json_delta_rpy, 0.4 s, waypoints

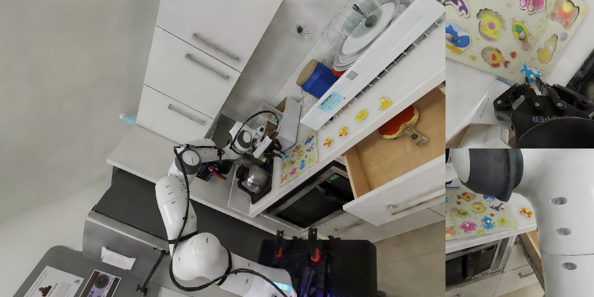R 675 212 34, 0 8 -100, -56 82 7, 25. Camera -26 -774 567, 49 86 -16, 31 -34 -89

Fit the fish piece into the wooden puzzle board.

{"arm": {"position": {"x": -4.8, "y": -1.5, "z": 17.0}, "rotation": {"roll": -0.1, "pitch": 0.3, "yaw": -0.1}, "grip": 0.30}}
